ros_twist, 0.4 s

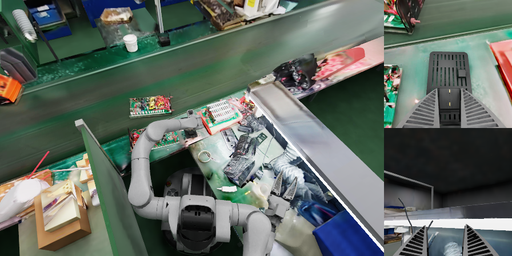R 220 -437 354, 87 -38 30, -40 -92 0, 59. L 700 91 38, 49 18 -85, 34 -94 0, 34. Camera -200 15 1346, 56 3 -83, 7 -100 1

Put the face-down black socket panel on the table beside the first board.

right_twist: {linear: {x: 0.000, y: 0.000, z: 0.000}, angular: {x: 0.00, y: 0.00, z: 0.00}}
right_gripper: {position: 0.060}
left_twist: {linear: {x: 0.002, y: -0.001, z: -0.007}, angular: {x: 0.00, y: -0.01, z: 0.00}}
left_gripper: {position: 0.054}
